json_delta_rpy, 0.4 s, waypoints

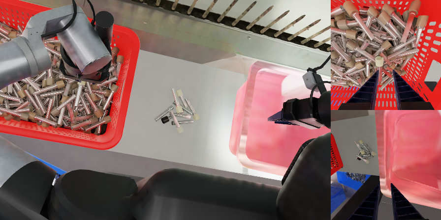R 263 -226 266, 1 26 -97, -2 -96 -26, 26. L 288 298 146, 0 1 -100, 4 -100 -1, 33. Camera 98 208 966, 18 -18 -97, 16 -96 21

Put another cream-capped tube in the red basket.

{"right": {"position": {"x": -0.3, "y": -0.2, "z": -0.1}, "rotation": {"roll": 0.0, "pitch": 0.2, "yaw": -0.1}}, "left": {"position": {"x": 9.2, "y": -85.2, "z": 72.7}, "rotation": {"roll": -0.1, "pitch": -0.3, "yaw": 5.9}}}
